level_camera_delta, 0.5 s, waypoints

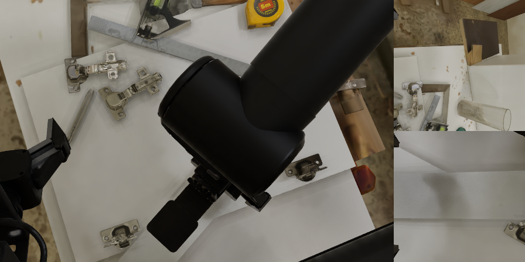R 39 742 71, 0 100 0, -75 0 66, 107. L -240 619 119, -16 59 79, 98 2 19, 107. Camera 818, 0 98 18, 100 0 0

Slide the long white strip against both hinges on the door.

R501526502500499500488
